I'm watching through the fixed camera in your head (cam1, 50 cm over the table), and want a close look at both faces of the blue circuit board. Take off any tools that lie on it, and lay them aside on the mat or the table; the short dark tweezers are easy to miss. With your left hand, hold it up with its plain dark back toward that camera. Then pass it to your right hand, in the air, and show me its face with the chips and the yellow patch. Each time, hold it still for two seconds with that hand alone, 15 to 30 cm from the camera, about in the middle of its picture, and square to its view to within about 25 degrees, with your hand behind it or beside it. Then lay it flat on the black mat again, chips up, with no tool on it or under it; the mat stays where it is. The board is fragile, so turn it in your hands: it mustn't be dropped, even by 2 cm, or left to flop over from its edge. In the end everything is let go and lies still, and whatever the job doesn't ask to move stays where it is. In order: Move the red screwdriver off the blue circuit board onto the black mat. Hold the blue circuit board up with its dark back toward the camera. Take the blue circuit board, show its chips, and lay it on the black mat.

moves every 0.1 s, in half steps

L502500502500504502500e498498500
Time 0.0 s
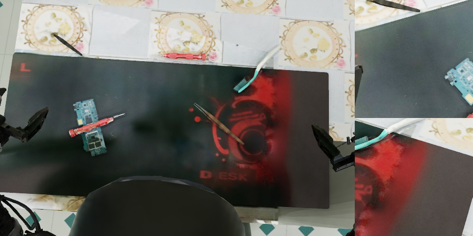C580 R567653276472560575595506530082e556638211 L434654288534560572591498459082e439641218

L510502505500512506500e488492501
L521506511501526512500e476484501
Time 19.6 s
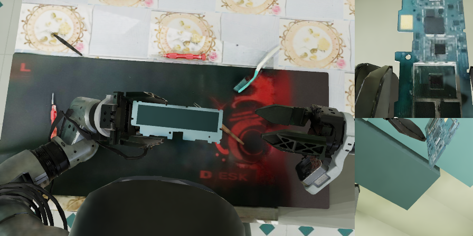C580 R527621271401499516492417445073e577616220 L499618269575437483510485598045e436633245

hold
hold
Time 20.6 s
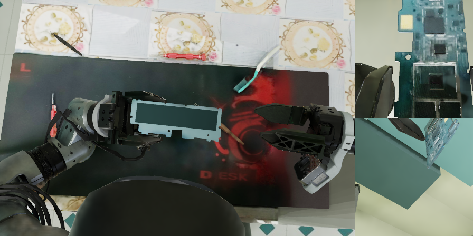C580 R527621272401499516492417445073e576616221 L498618269577437487510493599045e434632245

R486500501 L500502504450504505500
R484500501500498502500 L500502506442504505500
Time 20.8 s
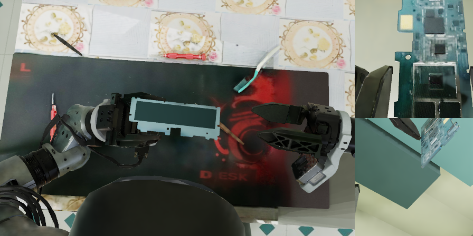C580 R526621272401498516492417445073e576617221 L498618270578438496511508599045e431630243

R482500501 L500502506436504505500
R480500501 L500502506434504504500
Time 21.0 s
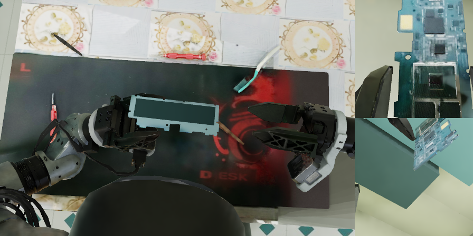C580 R524621272401498516493417445073e576618221 L498619271580440508510527596045e428628241

R480500501 L502504506432504504500
R482500499 L502504506432504504500
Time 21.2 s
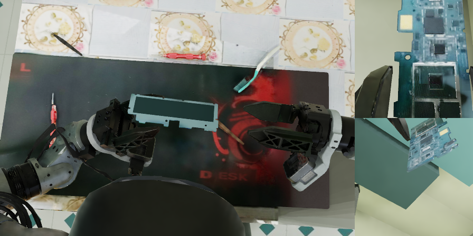C580 R523621273401498516493417445073e576618222 L498619272581444519510545589045e426624240

R482500501 L502504504432506506500
R484500501 L502504504438506503500
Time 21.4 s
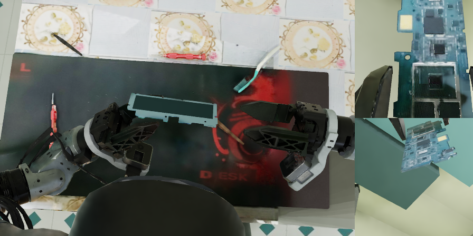C580 R522621273401498516493417445073e575619222 L497619273583451528509561579045e423621239

R484500501 L502506502442504503500
R486500499 L502506502450504503500
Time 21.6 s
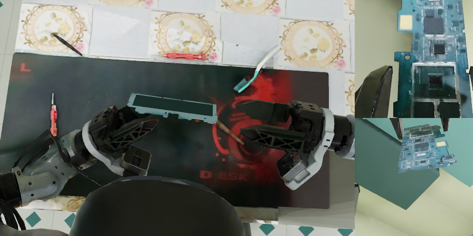C580 R520621273401498516493417445073e575619222 L497619274584457534509572568045e422617238

R486500499 L502506500458504502500
R490500499 L502504498474502499500
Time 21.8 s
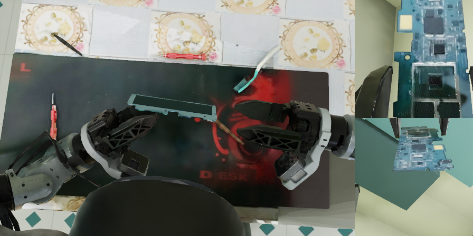C580 R520621273401498516493417445073e575620223 L497620274584462538509580560045e421615238

R494500500 L502500496488500499500
L502500496
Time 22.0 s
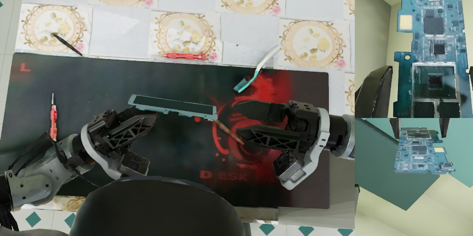C580 R519621273401498516493417445073e575620223 L498619274584463539509581558045e421614238

L500502496
L500502496
